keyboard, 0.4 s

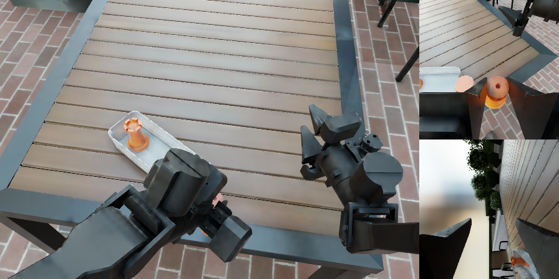R 199 527 396, -32 0 95, 0 100 0, 65. L 9 534 232, 47 70 53, 74 1 -67, 24. Camera 728, 0 83 55, 100 0 0

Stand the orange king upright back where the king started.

L> f24 x12
